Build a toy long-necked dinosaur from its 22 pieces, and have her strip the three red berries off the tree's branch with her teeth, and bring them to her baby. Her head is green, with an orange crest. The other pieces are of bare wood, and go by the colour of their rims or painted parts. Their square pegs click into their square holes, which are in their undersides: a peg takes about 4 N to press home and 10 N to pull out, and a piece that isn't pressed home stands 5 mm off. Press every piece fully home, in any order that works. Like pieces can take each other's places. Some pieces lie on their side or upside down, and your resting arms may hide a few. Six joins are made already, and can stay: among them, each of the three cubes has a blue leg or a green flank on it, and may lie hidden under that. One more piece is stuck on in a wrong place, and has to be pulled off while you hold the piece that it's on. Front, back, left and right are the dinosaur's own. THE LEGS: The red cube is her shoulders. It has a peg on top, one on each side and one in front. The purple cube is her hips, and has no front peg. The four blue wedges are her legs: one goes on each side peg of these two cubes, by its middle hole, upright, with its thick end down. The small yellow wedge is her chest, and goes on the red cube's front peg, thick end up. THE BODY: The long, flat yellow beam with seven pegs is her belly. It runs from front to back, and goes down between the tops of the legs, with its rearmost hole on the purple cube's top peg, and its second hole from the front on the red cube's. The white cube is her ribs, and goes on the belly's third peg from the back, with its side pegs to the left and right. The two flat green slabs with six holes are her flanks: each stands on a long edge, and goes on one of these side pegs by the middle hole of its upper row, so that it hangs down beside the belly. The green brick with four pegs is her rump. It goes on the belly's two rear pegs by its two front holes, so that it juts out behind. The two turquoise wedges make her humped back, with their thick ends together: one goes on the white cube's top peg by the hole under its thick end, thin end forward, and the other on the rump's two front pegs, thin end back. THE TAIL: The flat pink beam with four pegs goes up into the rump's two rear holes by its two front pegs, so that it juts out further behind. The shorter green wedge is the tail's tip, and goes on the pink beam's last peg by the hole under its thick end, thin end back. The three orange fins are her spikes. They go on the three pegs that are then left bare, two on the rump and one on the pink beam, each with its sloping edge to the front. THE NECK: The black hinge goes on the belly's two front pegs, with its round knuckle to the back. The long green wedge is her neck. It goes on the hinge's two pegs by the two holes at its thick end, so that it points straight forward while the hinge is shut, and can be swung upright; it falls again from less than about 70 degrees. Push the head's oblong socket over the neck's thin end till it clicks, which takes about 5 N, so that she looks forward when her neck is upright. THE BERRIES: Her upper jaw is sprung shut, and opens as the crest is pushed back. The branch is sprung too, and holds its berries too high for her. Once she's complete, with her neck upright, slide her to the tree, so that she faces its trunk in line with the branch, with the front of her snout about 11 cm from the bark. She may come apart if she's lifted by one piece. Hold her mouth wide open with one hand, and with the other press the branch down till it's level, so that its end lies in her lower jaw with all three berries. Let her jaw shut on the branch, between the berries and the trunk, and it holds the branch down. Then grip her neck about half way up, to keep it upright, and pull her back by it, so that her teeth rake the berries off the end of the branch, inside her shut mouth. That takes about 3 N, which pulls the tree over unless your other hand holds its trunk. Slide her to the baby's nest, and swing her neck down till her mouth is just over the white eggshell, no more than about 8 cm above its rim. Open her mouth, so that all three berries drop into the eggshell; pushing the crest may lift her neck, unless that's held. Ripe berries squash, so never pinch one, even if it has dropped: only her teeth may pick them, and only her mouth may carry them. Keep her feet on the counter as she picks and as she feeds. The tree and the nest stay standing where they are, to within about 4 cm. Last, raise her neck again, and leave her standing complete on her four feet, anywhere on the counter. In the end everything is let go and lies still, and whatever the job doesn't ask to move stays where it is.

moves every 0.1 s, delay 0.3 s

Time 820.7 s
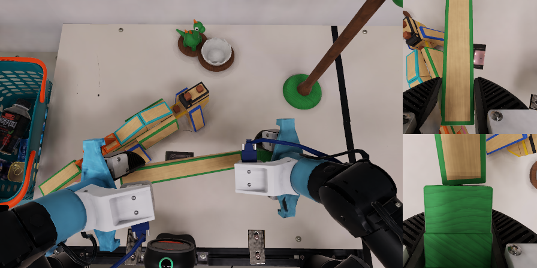C573 R528640280475591534492463593043 L473630270532584543511542410031

R498501501
R498501501
hold
hold
hold
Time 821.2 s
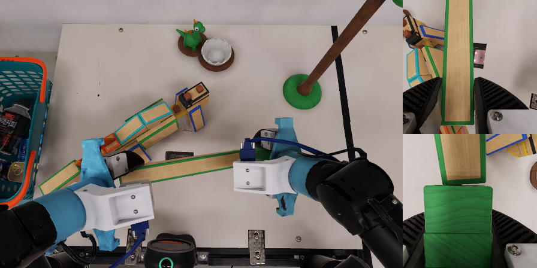C573 R527640281475591534492463593043 L472630270532584544512542410031

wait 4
R498501501500499502490
R496501501499497504490
R494502502499494506490
R493503502499493507490
R492503501500493508490
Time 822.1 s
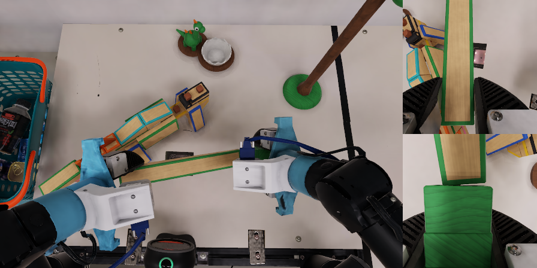C573 R527640281474591533492464593043 L472630270532584544512542410031

R492504500499493508490
R492503499499494508490
R492503498499494508490
R492503497498495507490
R493502496498496506490
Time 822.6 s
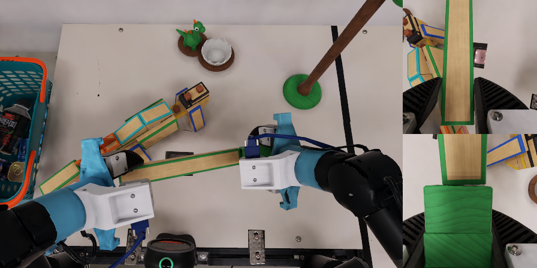C573 R526641283463588530485463592043 L472630270532584544512542410031

R492502495498498505490
R491501495498499504490
R489501495498499503490
R488501495497499503490
R487500494497499504490
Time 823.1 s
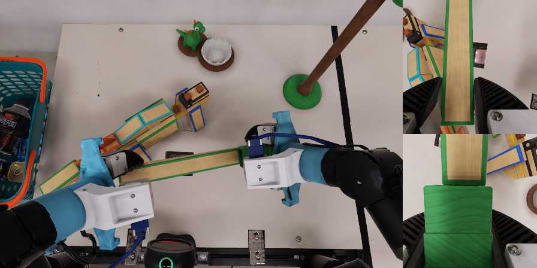C573 R525642284457586529483461591043 L472630270532584544513542410031

R486499493497499504490 L502499498
R485498493497499504490 L503499498
R484498493497499505490 L503499498
R483497492497499505490 L504498498
R482497492497499505490 L504498498
